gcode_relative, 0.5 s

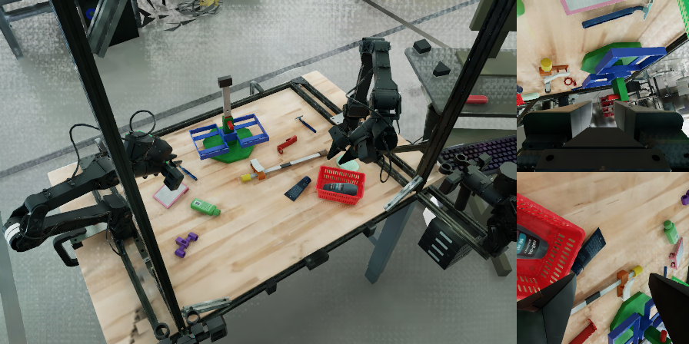R -208 -182 175, 23 58 -78, 20 76 63, 53. L 67 229 154, 29 -82 -49, 95 20 22, 23. Camera -791 462 1036, 57 -36 -74, -53 -85 0

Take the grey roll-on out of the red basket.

T1 G91 G1 X-7.9 Y-12.6 Z-15.8 A-9.2 B-4.8 C13.2 S53.7
T2 G91 G1 X-0.6 Y-0.3 Z0.1 A-1.0 B-0.3 C0.0 S22.9
